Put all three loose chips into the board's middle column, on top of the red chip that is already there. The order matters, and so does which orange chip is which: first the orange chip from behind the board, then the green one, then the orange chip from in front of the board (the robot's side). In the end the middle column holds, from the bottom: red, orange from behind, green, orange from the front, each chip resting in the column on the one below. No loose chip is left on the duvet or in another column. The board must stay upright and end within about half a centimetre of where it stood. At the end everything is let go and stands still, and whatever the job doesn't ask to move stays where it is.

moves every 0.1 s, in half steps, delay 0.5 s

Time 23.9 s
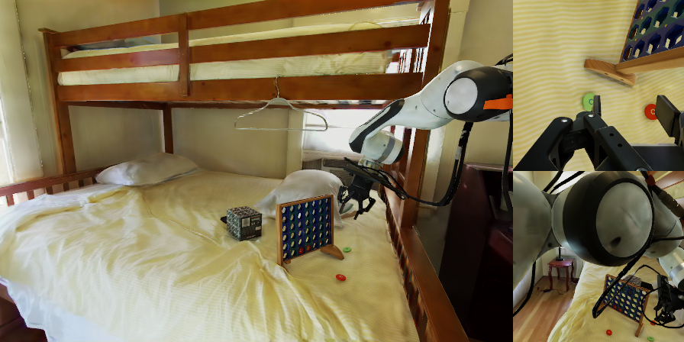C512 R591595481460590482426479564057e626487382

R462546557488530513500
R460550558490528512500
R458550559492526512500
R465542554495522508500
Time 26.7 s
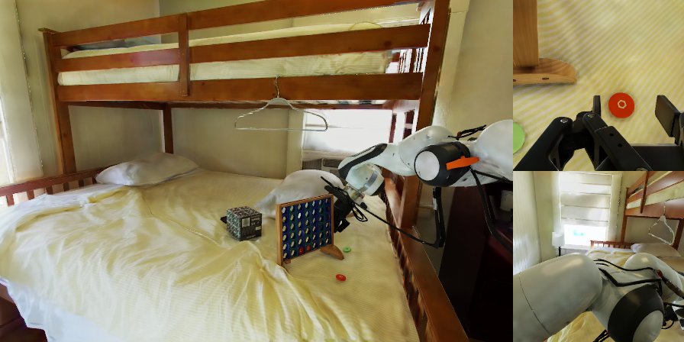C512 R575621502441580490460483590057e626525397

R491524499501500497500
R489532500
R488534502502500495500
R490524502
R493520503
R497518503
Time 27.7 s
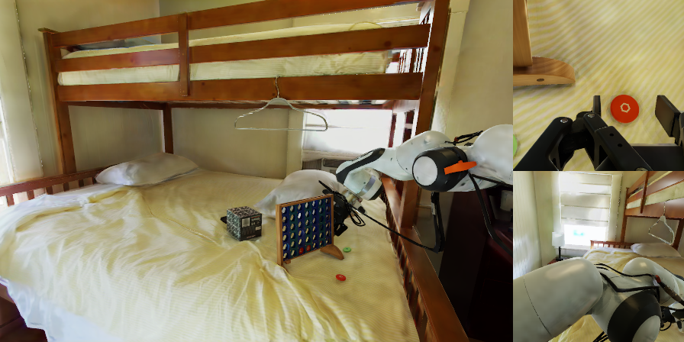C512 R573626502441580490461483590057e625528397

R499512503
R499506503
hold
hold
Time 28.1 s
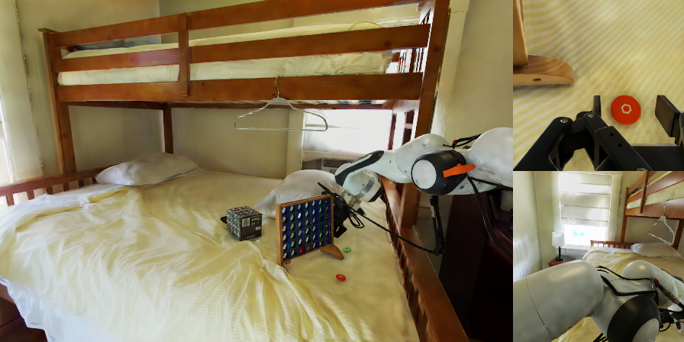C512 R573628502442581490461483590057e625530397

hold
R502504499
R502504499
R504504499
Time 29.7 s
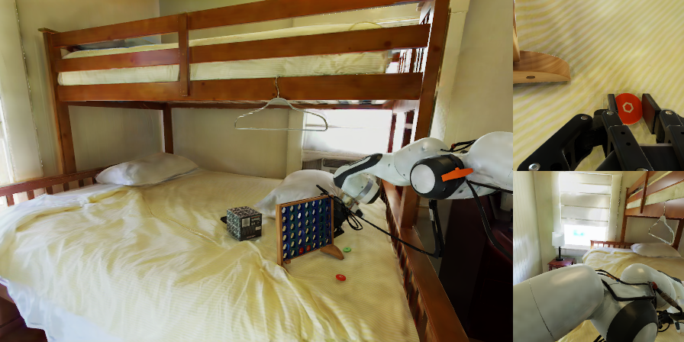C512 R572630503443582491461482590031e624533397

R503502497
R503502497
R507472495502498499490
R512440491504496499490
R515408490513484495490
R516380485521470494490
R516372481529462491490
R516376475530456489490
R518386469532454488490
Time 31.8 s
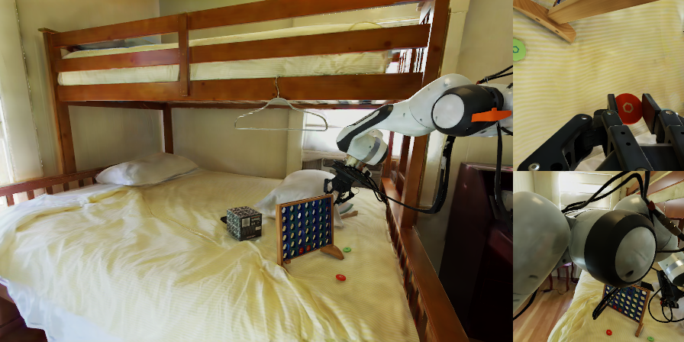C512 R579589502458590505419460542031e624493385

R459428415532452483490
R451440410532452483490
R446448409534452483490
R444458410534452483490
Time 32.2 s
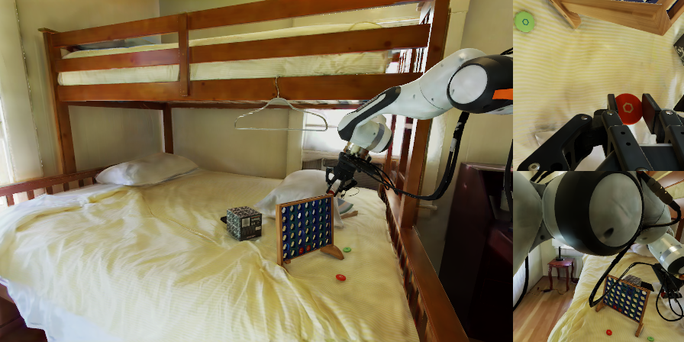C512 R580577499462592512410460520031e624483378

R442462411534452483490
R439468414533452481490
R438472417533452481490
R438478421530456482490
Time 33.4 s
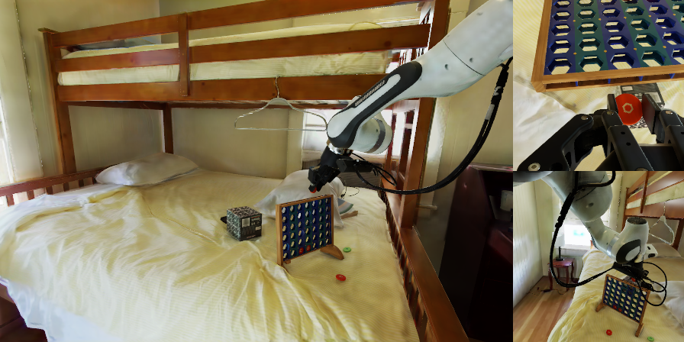C512 R554564469469589535415491448031e622463351

R477494491504494499490
R478492493504496499490
R476494494
R477494496
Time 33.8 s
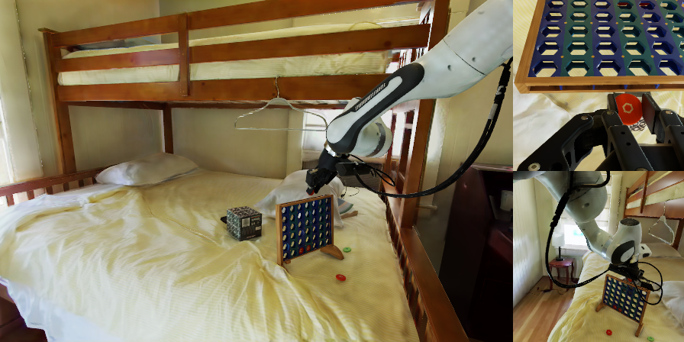C512 R551565466470588536418495444031e621462350

R480492499
R486490503
R489490506
R489490506
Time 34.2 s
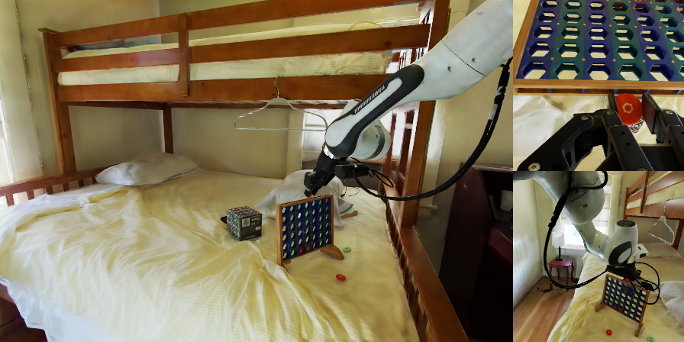C512 R549567464470588536419496442031e621462350

R489490506
R489490506
R491492505
R491492505
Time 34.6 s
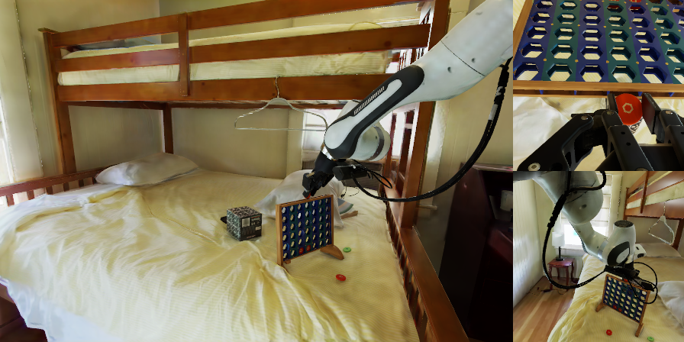C512 R548567463470588536419496441031e621462349

R495496504
R497498503
hold
hold
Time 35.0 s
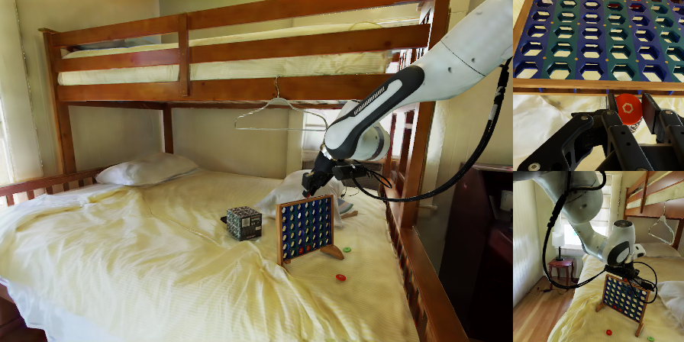C512 R547567463470588537419497441031e621462349

R500504500
R502504499
hold
hold
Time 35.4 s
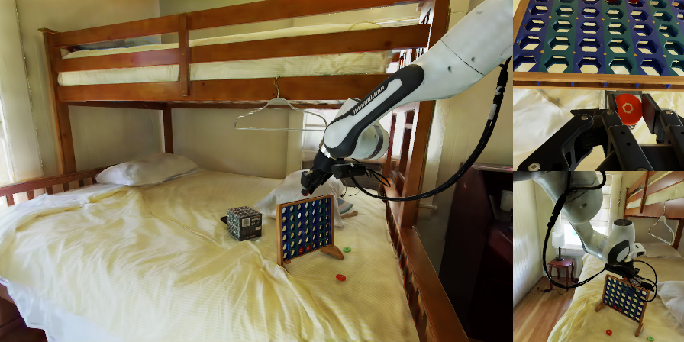C512 R546565464469587538419497441031e620462349

hold
hold
R504506500
R504512500
R504514500
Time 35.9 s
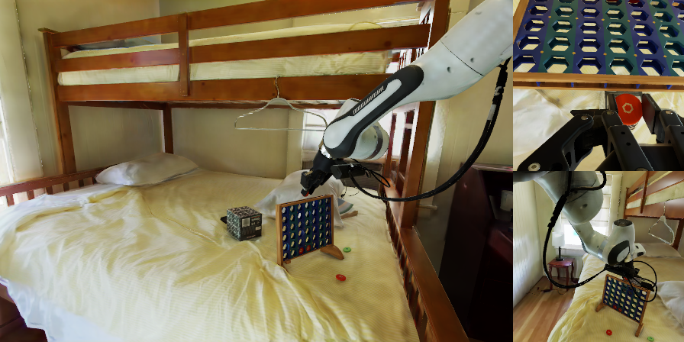C512 R546566464469588537419497441031e620462350

R503512501
R502506499
hold
hold
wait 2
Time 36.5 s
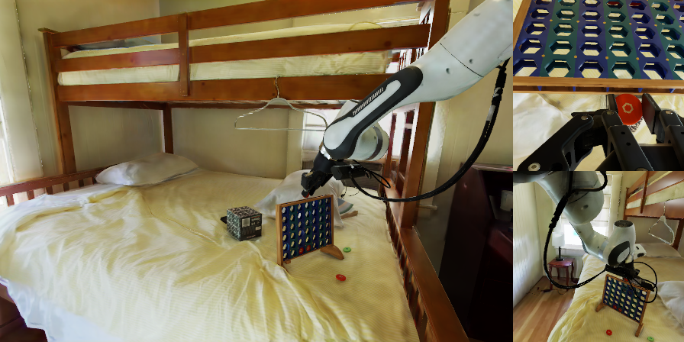C512 R547567464470588537419496442031e620462350

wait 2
R501504502
R499510503
R501512502
R500510500
R500508500
R500504500
hold
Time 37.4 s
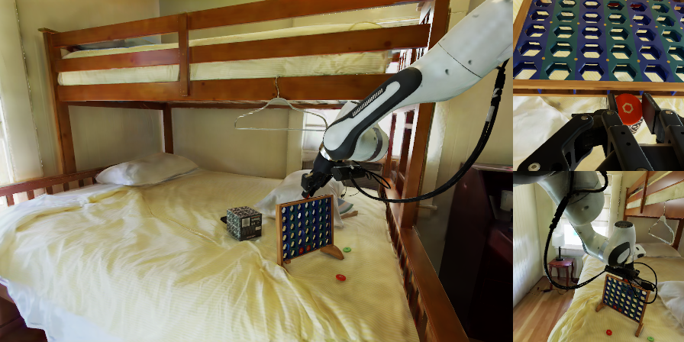C512 R547568464470588536419496442031e620463351

hold
R500504500
R501504497
R501504497
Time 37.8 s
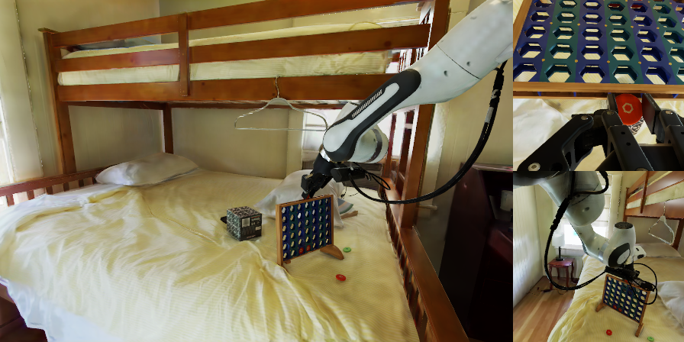C512 R547569464470588537419497442031e620463351

hold
hold
hold
hold
R499498498500498500527
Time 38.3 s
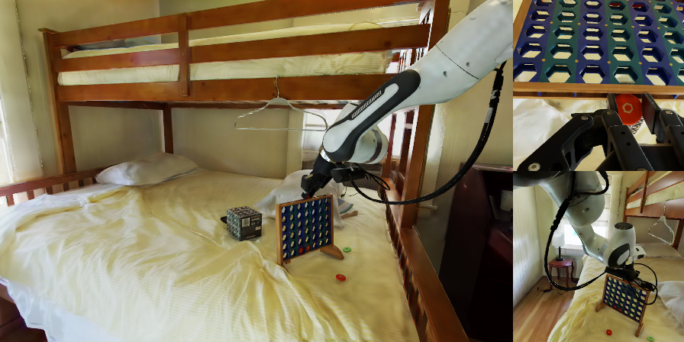C512 R547569464470588537419497441031e620463351

R499498498500498500527
R500498500500498500527
R500498500500500500519
R502498499500500500511
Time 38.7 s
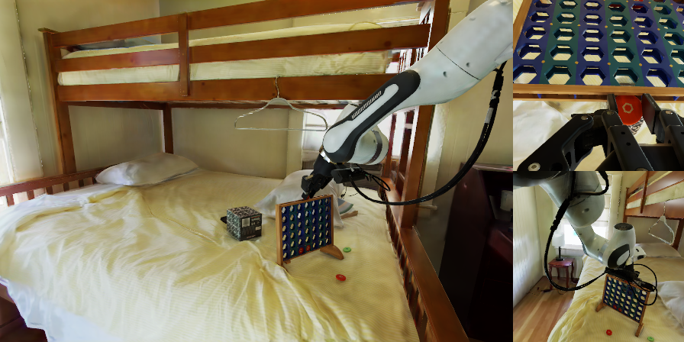C512 R547569464470588537419497441031e620463351

hold
hold
hold
hold
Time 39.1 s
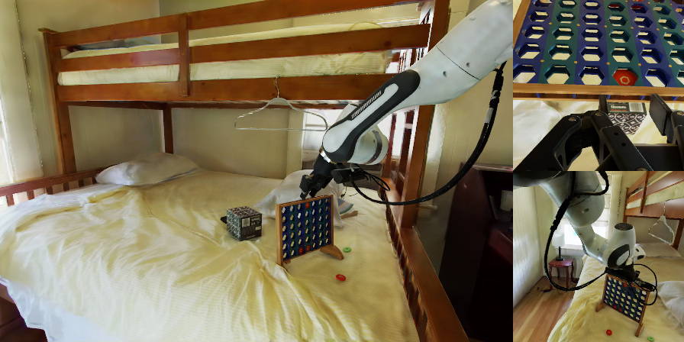C512 R547569464469588537420497441051e620463351

hold
hold
hold
hold
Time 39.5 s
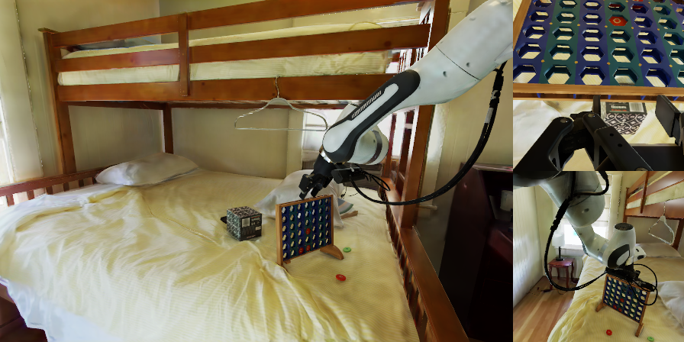C512 R547569464469588537420497441057e620463351

hold
hold
hold
hold
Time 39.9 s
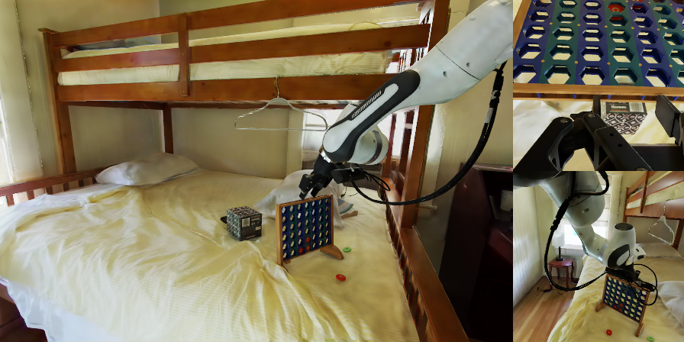C512 R547569464469588537420497441057e620463351

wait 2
R525500488498504501500
R552502478496506501500
R575514473488518502500
R587524471482530505500
R587532471476538505500
R583540471471544507500
R578542475469546508500
R573542479466548506500
R571542484466548506500
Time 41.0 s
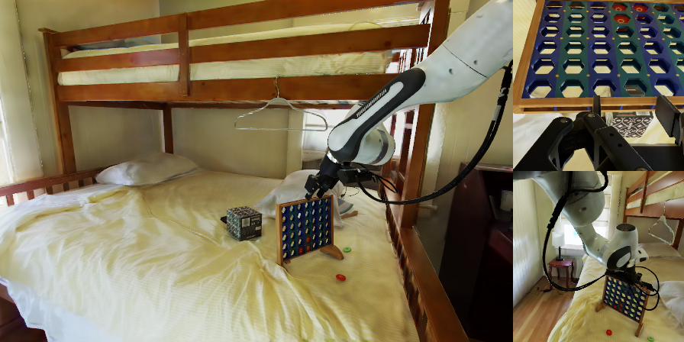C512 R554570463470588536417494445057e622462350

R568540487464548507500
R563542491464548507500
R561546496464550505500
R556548502464550505500
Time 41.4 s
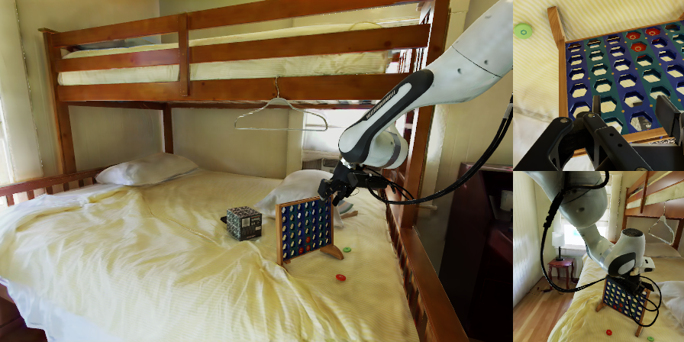C512 R566576460473591531408486463057e625461348

R552550508463550503500
R548552518463548503500
R545552523463548503500
R541552529463548503500
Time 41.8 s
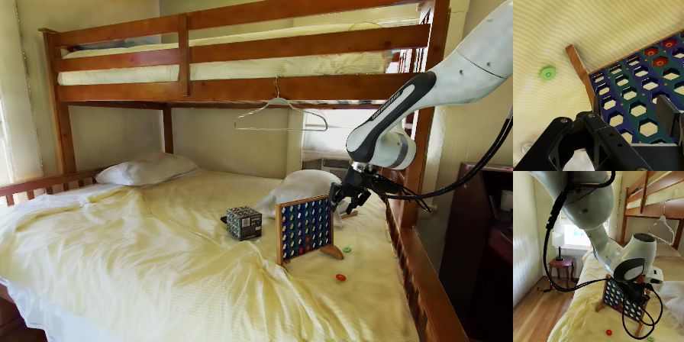C512 R576581458475594523404479484057e626461349

R539554534462548502500
R534554538462548502500
R532554544461550500500
R527554548461550500500
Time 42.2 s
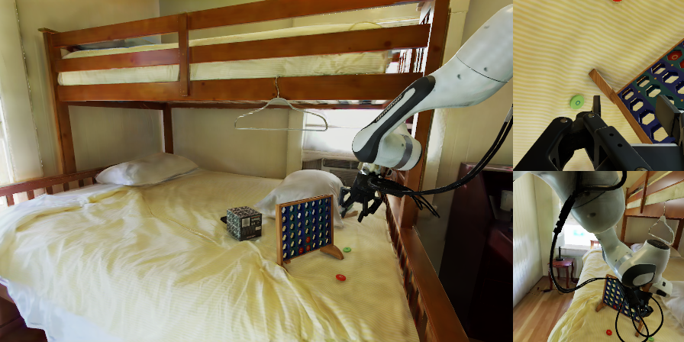C512 R586587456477597511404475513057e627462353

R522554552461548500500
R515552556461548500500
R510552560461548498500
R502552561461548498500
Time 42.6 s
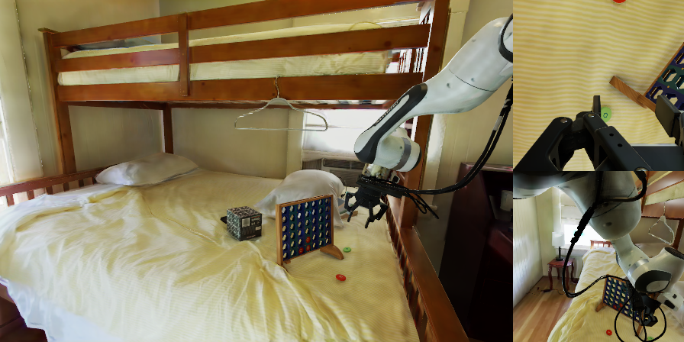C512 R592593458476597502409477534057e627465358

R496552563460548496500
R491554561460548496500
R489554560460548496500
R486558559460548496500
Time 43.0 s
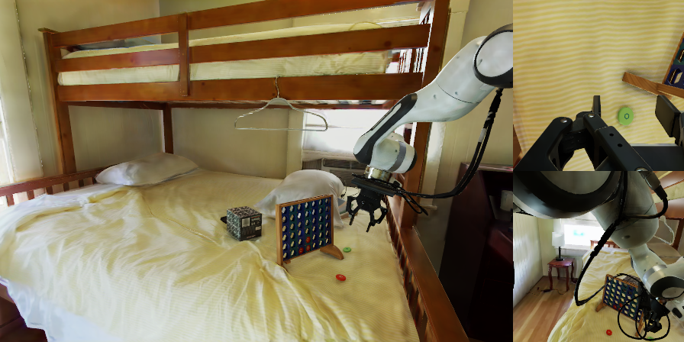C512 R596598462473596491420482557057e626472367

R485560555461546493500
R489552545469534492500
R492552535477524491500
R495548526483518494500
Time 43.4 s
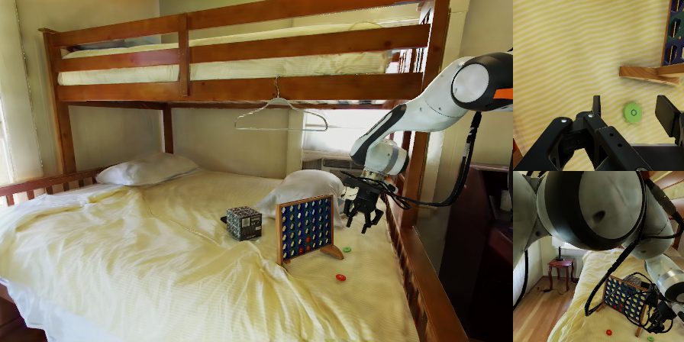C512 R595604469467592480437494577057e625483378

R497544520485514493500
R499540515487512494500
R499538513489510494500
R500536511489510494500
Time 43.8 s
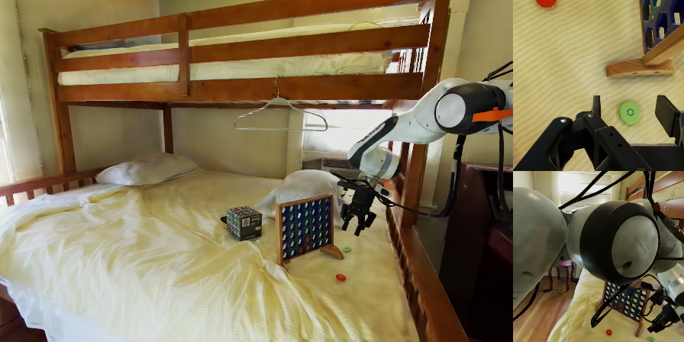C512 R593610475462589474453506588057e625494386

R499534509489508494500
R499534509487508494500
R500530506489508494500
R500526506489506494500
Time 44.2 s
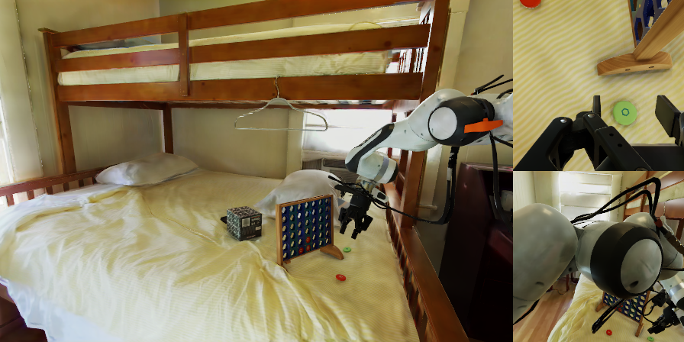C512 R592614477461588473457509590057e625499389

R501520502492506495500
R501516502492506495500
R502514499492506495500
R502514499492506495500
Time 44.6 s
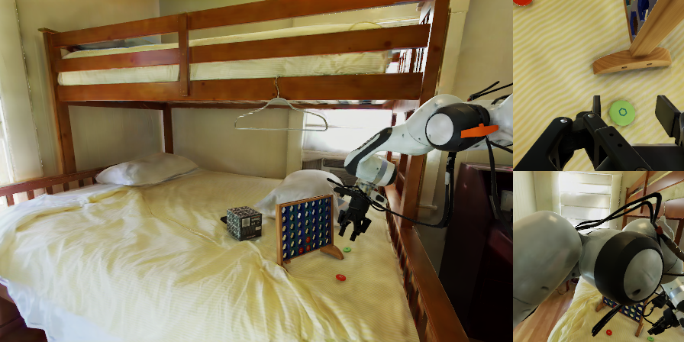C512 R592617479461588472458510590057e625502391

R503514501493504494500
R504512500496502495500
R505508502
R506502500
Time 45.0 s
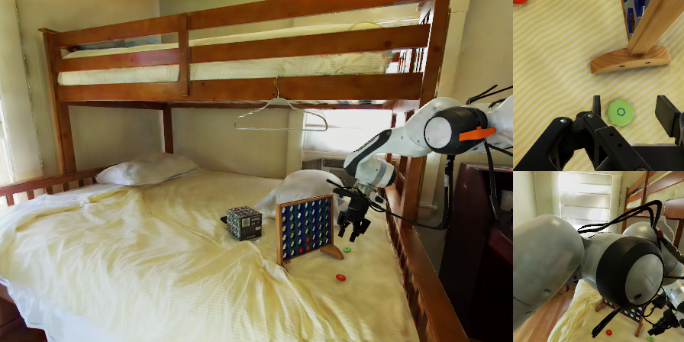C512 R592618479461587472459511591057e625504391

R504498500
R504498499
hold
R500500496
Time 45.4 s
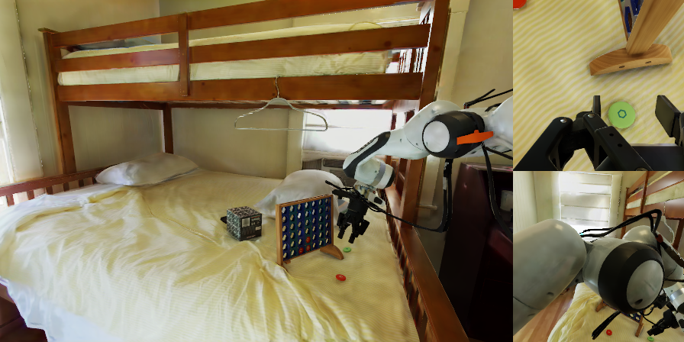C512 R591620479461587470462514591057e625506392

R500500496
hold
hold
hold
